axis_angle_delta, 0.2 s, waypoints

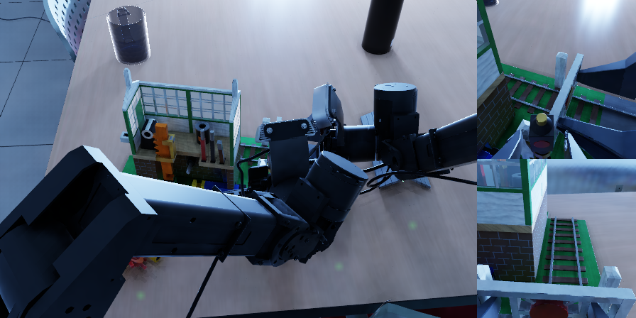R 507 -64 54, 17 97 -16, 99 -17 1, 59. L 444 -45 74, 92 15 -35, 15 -99 -1, 29. Camera -55 22 601, 70 -2 -72, -3 -100 0

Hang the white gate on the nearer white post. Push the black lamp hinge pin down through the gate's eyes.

right position: 0.2 -0.2 -0.3; rotation: -0.46 0.18 -0.87 1.4; gripper: 5.8
left position: 0.1 0.1 0.9; rotation: -0.22 -0.81 0.55 1.9; gripper: 3.0
